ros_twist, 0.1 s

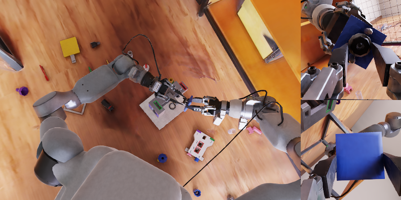R 383 -41 392, -31 93 -19, -73 -10 68, 54. L 381 -13 391, -8 -99 7, -96 6 -28, 28. Camera 122 3 1427, 19 10 -98, 46 -89 0

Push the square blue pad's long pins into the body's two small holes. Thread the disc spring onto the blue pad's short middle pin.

right_twist: {linear: {x: 0.005, y: -0.001, z: 0.000}, angular: {x: 0.00, y: 0.00, z: 0.00}}
right_gripper: {position: 0.013}
left_twist: {linear: {x: 0.002, y: -0.022, z: -0.002}, angular: {x: 0.01, y: 0.06, z: 0.07}}
left_gripper: {position: 0.000}
